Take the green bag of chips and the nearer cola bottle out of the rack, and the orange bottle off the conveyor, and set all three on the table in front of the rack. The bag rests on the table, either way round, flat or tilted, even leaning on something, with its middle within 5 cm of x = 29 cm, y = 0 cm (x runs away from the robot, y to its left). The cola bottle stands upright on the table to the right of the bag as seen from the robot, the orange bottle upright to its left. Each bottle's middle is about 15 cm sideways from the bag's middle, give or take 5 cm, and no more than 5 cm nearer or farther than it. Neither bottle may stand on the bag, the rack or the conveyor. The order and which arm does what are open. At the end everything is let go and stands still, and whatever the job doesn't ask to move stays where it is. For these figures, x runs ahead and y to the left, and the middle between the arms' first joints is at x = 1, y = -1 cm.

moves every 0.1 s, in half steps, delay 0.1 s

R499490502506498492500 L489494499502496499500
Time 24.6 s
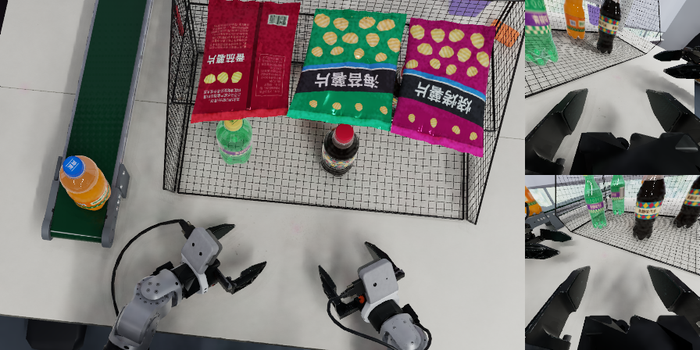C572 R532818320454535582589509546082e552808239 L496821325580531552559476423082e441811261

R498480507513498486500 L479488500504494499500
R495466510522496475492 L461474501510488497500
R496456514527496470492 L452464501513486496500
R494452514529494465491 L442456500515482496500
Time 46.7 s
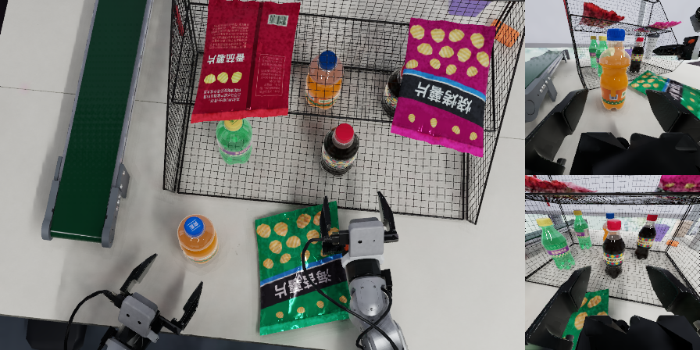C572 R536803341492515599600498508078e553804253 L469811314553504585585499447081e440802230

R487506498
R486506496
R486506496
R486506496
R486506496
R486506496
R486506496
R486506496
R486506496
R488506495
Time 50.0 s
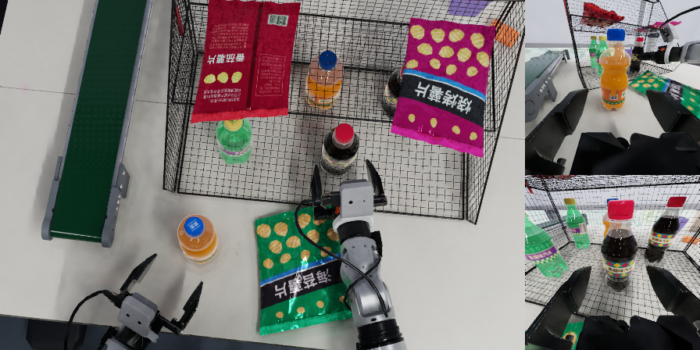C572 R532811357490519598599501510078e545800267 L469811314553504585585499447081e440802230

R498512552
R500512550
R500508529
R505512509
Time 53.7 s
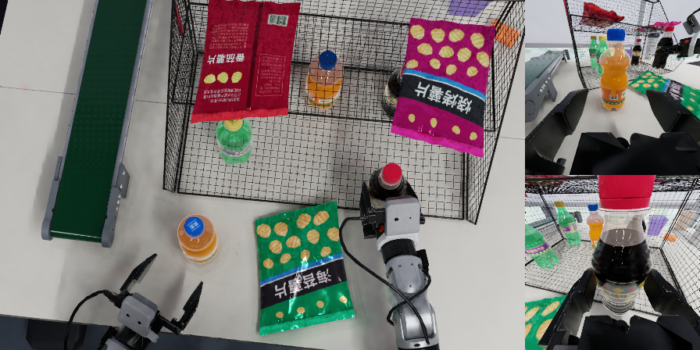C572 R548805347490524597599500511057e557799258 L469811314553504585585499447081e440802230

R504474505509502502490
R504474507509502502490
R504472507511502501490
R502472508509500502490
R502472506509500502490
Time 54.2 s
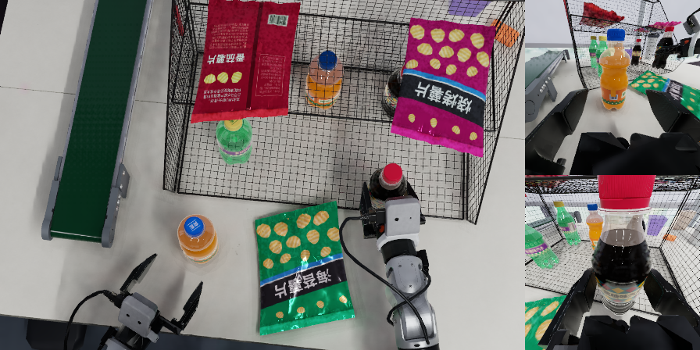C572 R548805347490524597599500510057e557799258 L469811314553504585585499447081e440802230

R504474507508500500490
R504472507510502499490
R504472507510502499490
R504472507511502501490
R502472508511500501490
R502472508511500501490
R504474507508500500490
R504474507508502500490
R504474507508502500490
R504472507508502500490
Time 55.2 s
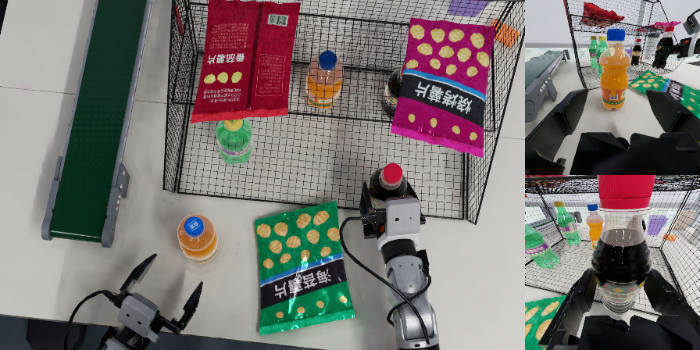C572 R548805347490524597599500510057e557799258 L469811314553504585585499447081e440802230

R502472506511500501490
R502472506511500501490
R502470508511500501490
R502470508511500501490
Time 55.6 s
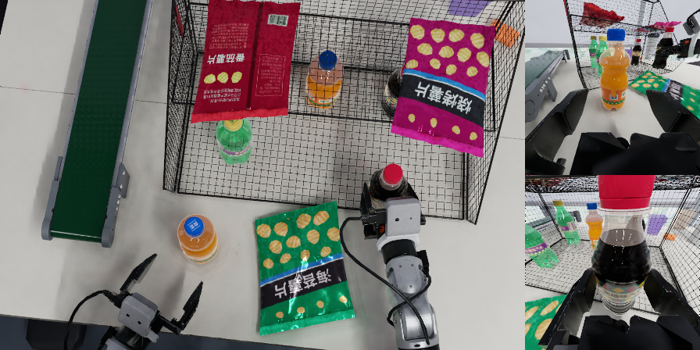C572 R548806347490524597599500510057e557799258 L469811314553504585585499447081e440802230

R502470508510502499490
R502470508510502499490
R502470508510500499490
R502472508511500501490
R502472508511500501490
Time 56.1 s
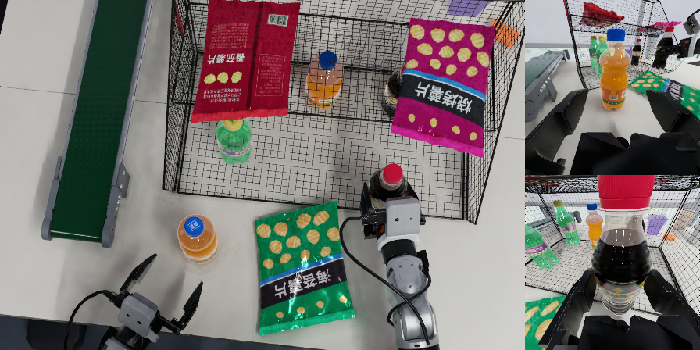C572 R548805347490524597599500510057e557799258 L469811314553504585585499447081e440802230

R502472508510502499490
R502472508508502500490
R502472508508500500490
R500472506508500500490
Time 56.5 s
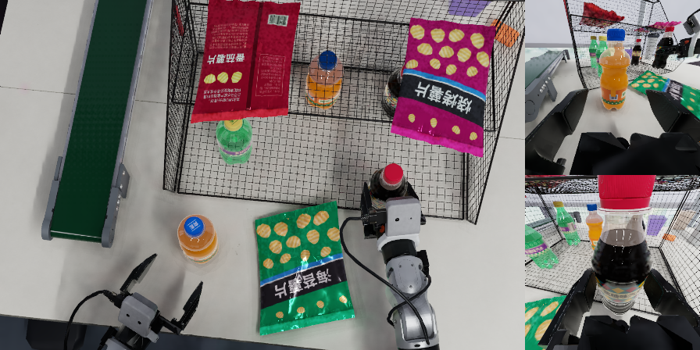C572 R549805347490524597600500510057e557799258 L469811314553504585585499447081e440802230

R502470508511500501490
R502470508511500501490
R502470508511500501490
R502470508511500501490
R509470479510502499490
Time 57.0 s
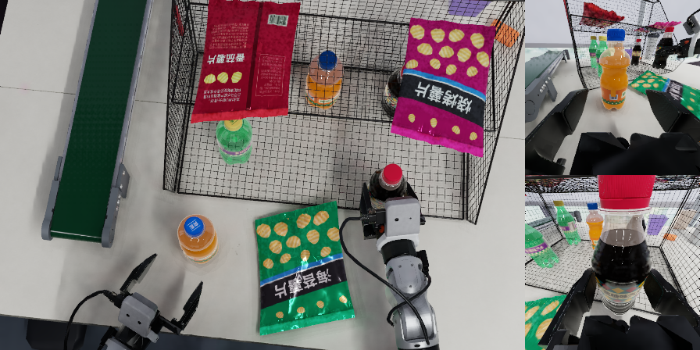C572 R548806347490524597599500510057e558799257 L469811314553504585585499447081e440802230

R512472449510502499490
R510468455511500501490
R508462454513500501490
R509462445513500501490
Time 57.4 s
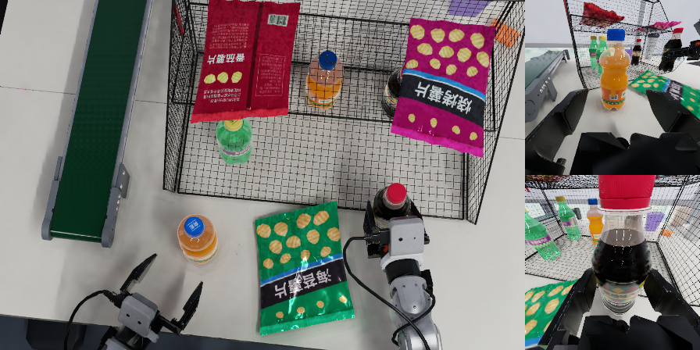C572 R550806339490525596599500510057e560800249 L469811314553504585585499447081e440802230

R515470427511500501490
R510464454511500501490
R506466455513500501490
R507474446513500501490
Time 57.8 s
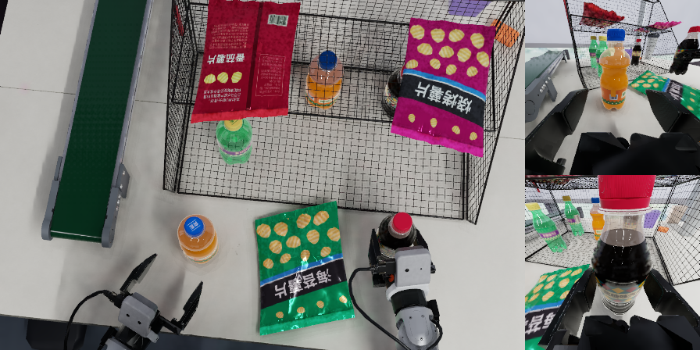C572 R551806328489525596599501511057e562800238 L469811314553504585585499447081e440802230

R510484435511502501490
R503486439515500500490
R496494441516500499490
R496498455513500496490
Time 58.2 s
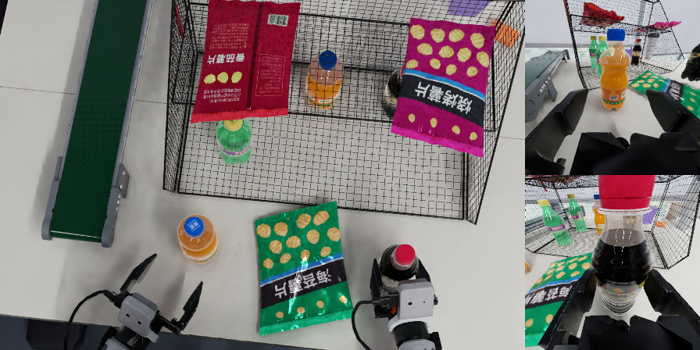C572 R551809315489525596599502510056e561800227 L469811314553504585585499447081e440802230

R496502472513500496490
R495510483514498498490
R499522488510500499490
R503526495506500498490
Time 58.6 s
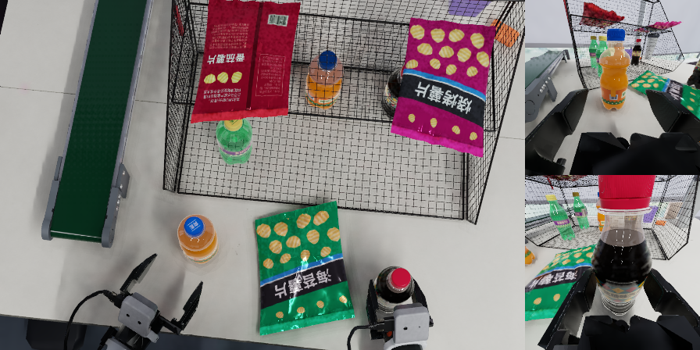C572 R550813309489522597599502511056e557800219 L469811314553504585585499447081e440802230

R502512501506500498490
R502510499
R501510498498502499526
R503510497498502499526
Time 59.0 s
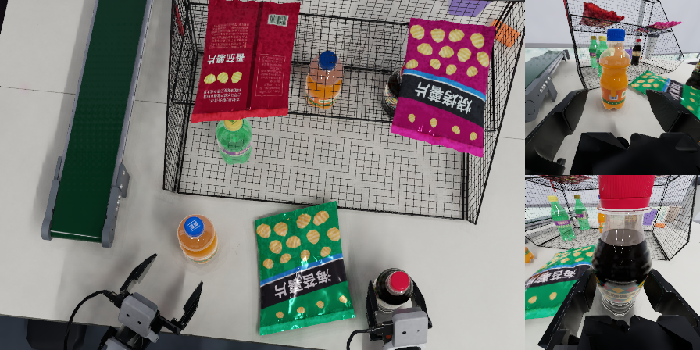C572 R550814309489518598599500512058e556801219 L469811314553504585585499447081e440802230

R503510497498502499522
R503506497
R501504498
R501504498
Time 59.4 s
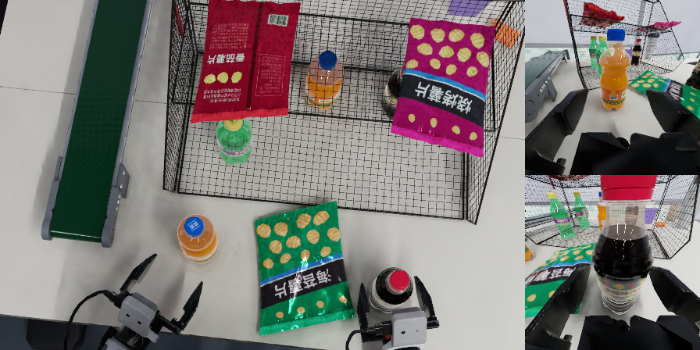C572 R550815309489519598599500512081e556800218 L469811314553504585585499447081e440802230

R501504498
R505498474
R509494450
R510484441
R509478452
R507480460e483480461
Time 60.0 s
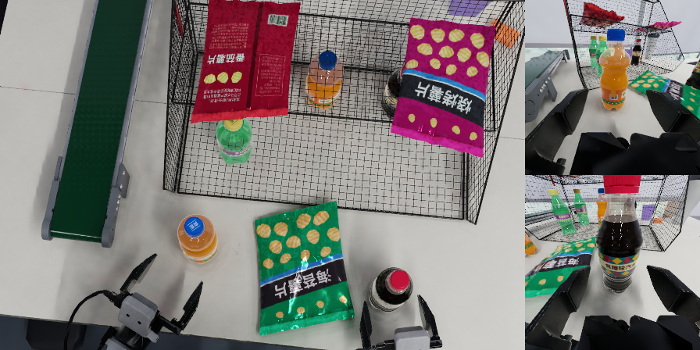C572 R551815301490521597599500510081e554797211 L469811314553504585585499447081e440802230

R506484469e484486471
R505486476
R504490478
R505494480
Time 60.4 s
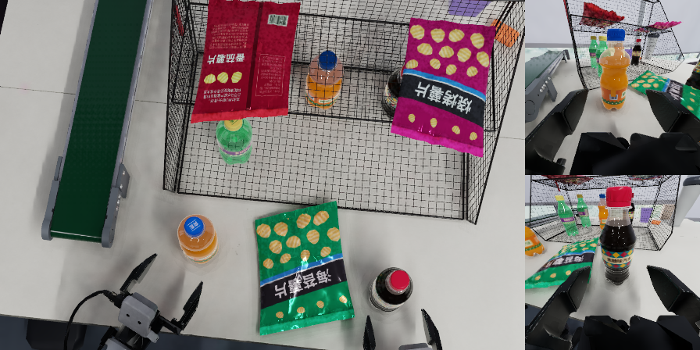C572 R551813296489519598599501511081e552794206 L469811314553504585585499447081e440802230

R505494480
R505494482
R503496480
R503496482
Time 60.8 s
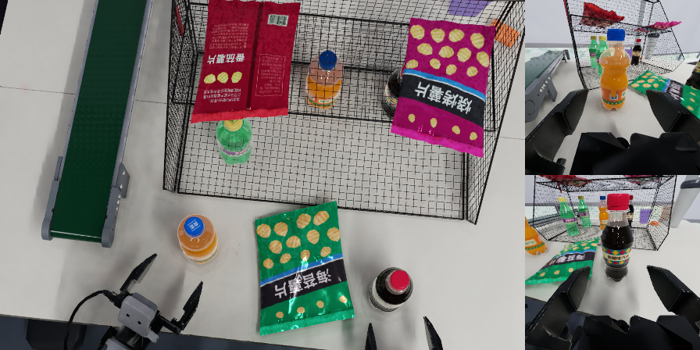C572 R552812293489519598599500511081e551792204 L469811314553504585585499447081e440802230

R502498487
R502498493
R501500498
R503502497
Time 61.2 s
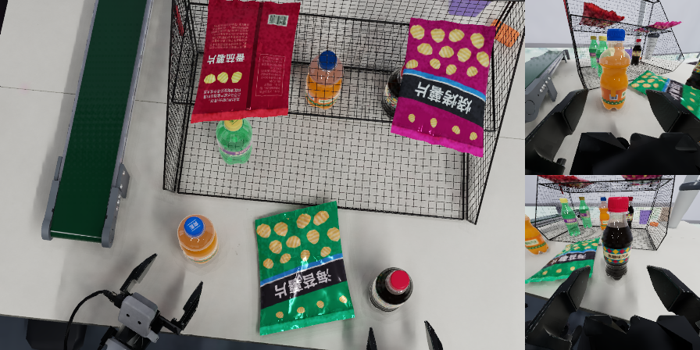C572 R552811291489518598599500511081e550791202 L469811314553504585585499447081e440802230

R503502495
R503504495
R503502497
R503502495
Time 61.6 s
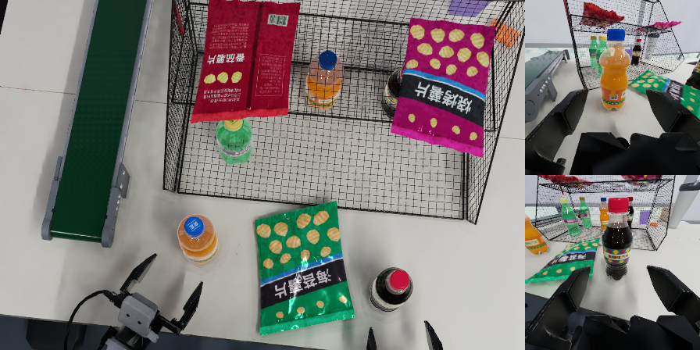C572 R552811291489518598599500511081e550791202 L469811314553504585585499447081e440802230

R503504495
R503502497
R503502497
R503504495
